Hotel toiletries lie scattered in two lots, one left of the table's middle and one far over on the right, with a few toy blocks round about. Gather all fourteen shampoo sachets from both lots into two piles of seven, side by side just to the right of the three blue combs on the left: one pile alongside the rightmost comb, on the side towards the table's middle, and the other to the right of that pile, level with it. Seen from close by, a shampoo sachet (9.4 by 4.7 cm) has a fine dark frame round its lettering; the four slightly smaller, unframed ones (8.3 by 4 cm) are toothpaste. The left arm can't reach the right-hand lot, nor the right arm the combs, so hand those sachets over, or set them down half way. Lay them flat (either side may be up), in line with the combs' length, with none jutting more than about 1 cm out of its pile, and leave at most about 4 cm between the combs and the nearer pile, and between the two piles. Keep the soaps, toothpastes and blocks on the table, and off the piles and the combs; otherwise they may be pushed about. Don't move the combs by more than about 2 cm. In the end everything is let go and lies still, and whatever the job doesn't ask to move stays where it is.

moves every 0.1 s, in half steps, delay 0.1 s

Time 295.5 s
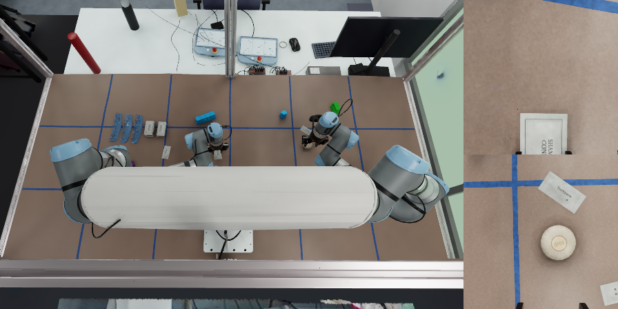C568 R621857406500600500600500496058 L487889407500600500599500515046

L500432502500500500479
L498442504500500500479
L496456504
L496474502
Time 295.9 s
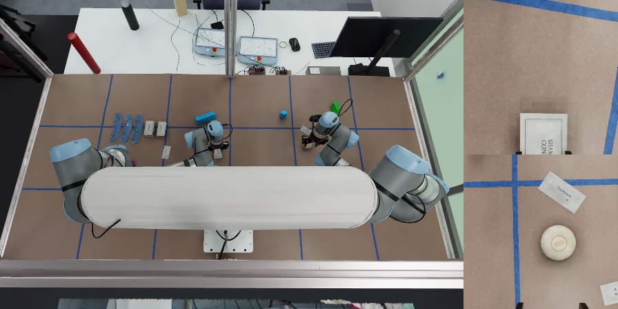C568 R621857406500600500600500496058 L487883406500600500599500514046

L496486502
L496492502
L496496502
L496496502
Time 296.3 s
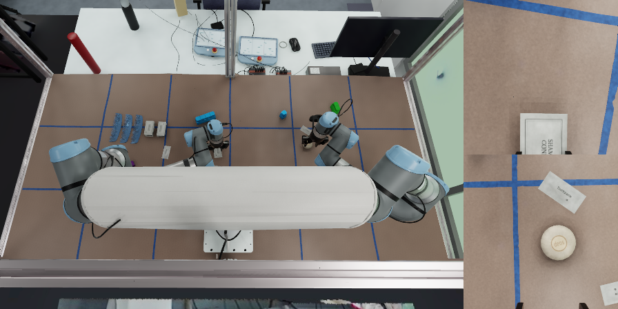C568 R621857406500600500600500496058 L487881406500600500599500514046

L496498502
hold
hold
hold
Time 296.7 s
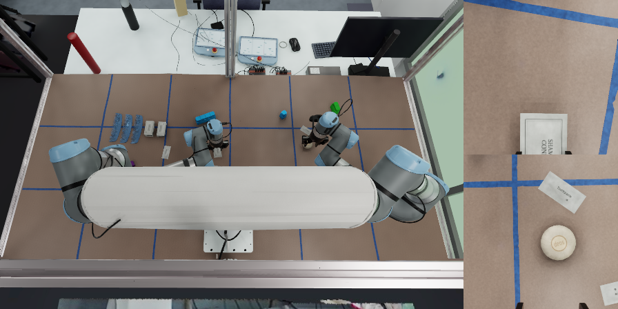C568 R621857406500600500600500496058 L487880407500600500599500514046

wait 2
L486492505
L475484511
L421480532500504500490
L372480552500508500490
L325484570500512500490
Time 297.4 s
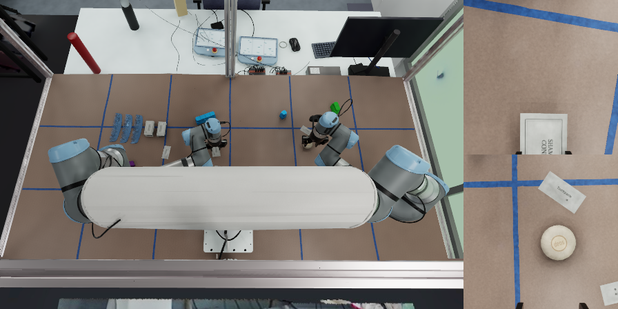C568 R621857406500600500600500496058 L483879408500600500599500514046

L294488584500514500490
L274492593500516498490
L264494595500516498490
L258496598500516498490
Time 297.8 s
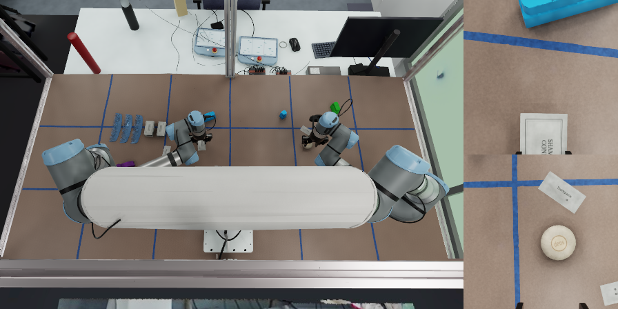C568 R621857406500600500600500496058 L460878418500600500600500509046

L256498598500516500490
L254498598500514500490
L254500598500514500490
L274504589500512500490
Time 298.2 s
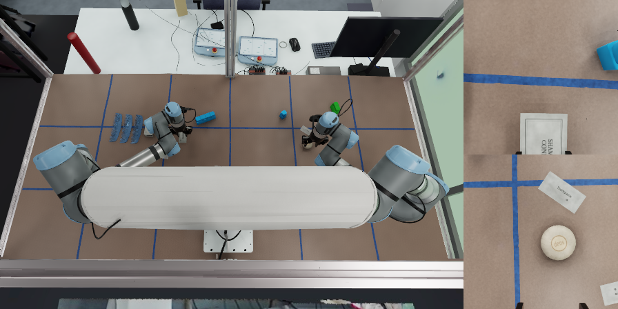C568 R621857406500600500600500496058 L431877430500600500600500502046

L296508582500512500490
L347514561500508500490
L390518543500506500490
L433520525
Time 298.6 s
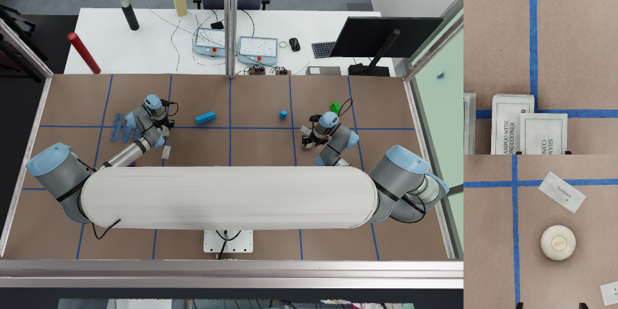C568 R621857406500600500600500496058 L406878440500600500600500498046

L463520514
L480518507
L490514504
L496510502500500500514
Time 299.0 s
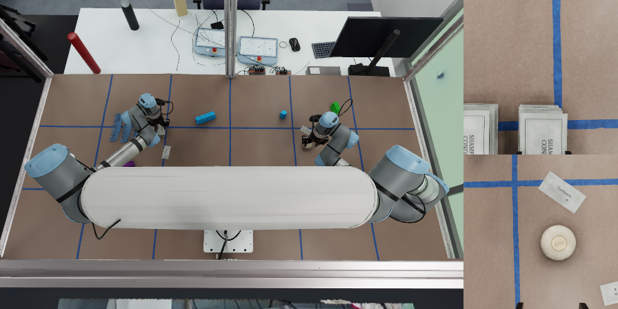C568 R621857406500600500600500496058 L400880442500600500600500497046

L498508502500500500513
L500504500500500500513
L502504500500500500513
L502502500500500500512
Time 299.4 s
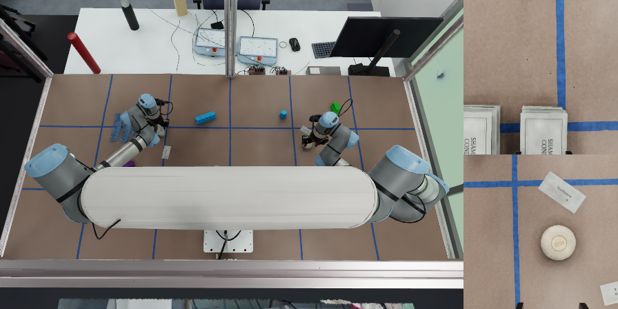C568 R621857406500600500600500496058 L400881442500600500600500497053

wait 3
L502454500
L502408500
L496372492
L485350483
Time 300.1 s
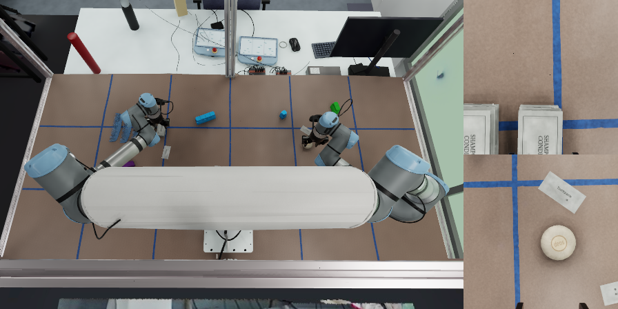C568 R621857406500600500600500496058 L400878442500600500600500496059

L466360452
L450372422
L439404405
L437432397
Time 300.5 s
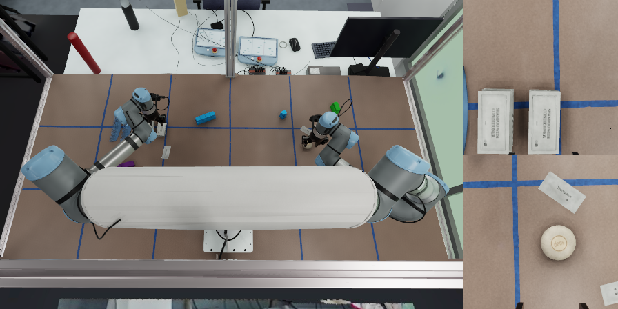C568 R621857406500600500600500496058 L398861438500600500600500496059

L448458416
L459476436
L474486461
L483492477
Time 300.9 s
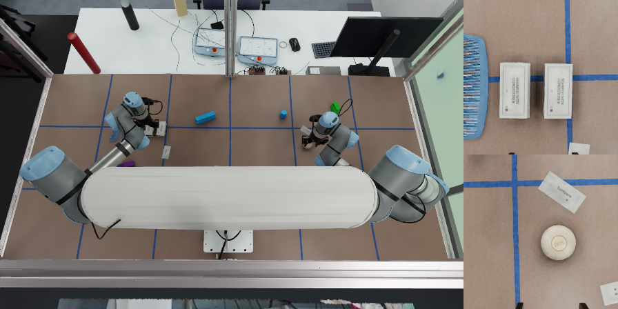C568 R621857406500600500600500496058 L392855427500600500600500496059

L489494488
L494496494
L496498496
L496498498
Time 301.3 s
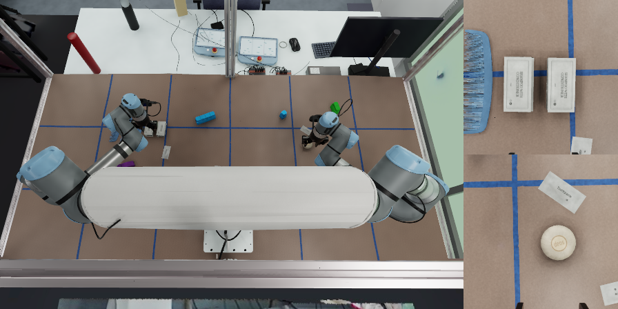C568 R621857406500600500600500496058 L390855425500600500600500496059

L496498498
hold
hold
hold
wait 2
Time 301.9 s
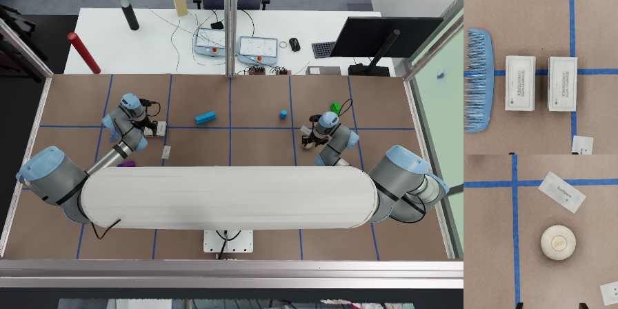C568 R621857406500600500600500496058 L390854425500600500600500497059

hold
hold
hold
hold
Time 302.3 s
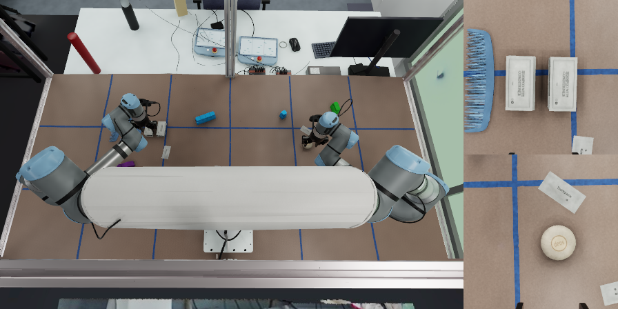C568 R621857406500600500600500496058 L390854425500600500600500497059

hold
hold
hold
hold
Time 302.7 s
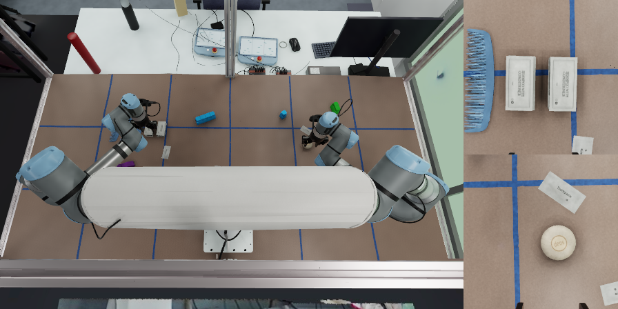C568 R621857406500600500600500496058 L390854425500600500600500497059

hold
hold
hold
hold
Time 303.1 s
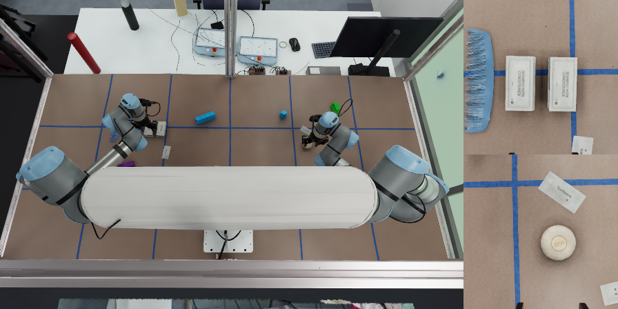C568 R621857406500600500600500496058 L390854425500600500600500497059

done
